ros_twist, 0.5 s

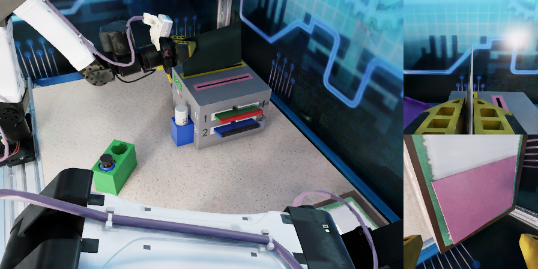R 474 -439 161, 58 -7 -81, 81 -7 58, 91. L 474 226 239, 99 -1 13, -1 -100 0, 5. Camera 160 -514 658, 32 67 -67, 91 -41 3

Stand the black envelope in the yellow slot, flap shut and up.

right_twist: {linear: {x: 0.000, y: 0.000, z: 0.000}, angular: {x: 0.00, y: 0.00, z: 0.00}}
right_gripper: {position: 0.092}
left_twist: {linear: {x: 0.004, y: 0.003, z: -0.026}, angular: {x: 0.00, y: 0.03, z: 0.03}}
left_gripper: {position: 0.000}
